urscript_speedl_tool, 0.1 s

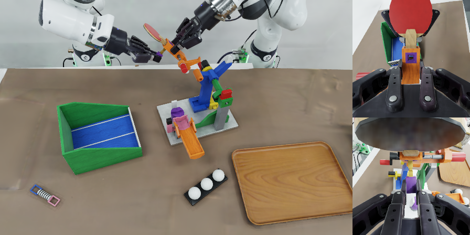R -50 614 671, 86 51 7, 21 -22 -95, 16. L 6 588 689, -71 64 -29, -20 22 96, 31. Camera 896, 2 82 58, 100 -2 0

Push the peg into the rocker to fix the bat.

speedl(in_tool([0.015, 0.001, 0.001, 0.00, 0.00, 0.00]), a=5) # right
rq_move(253) # right
speedl(in_tool([0.000, 0.000, 0.000, 0.00, 0.00, 0.00]), a=5) # left
rq_move(255) # left
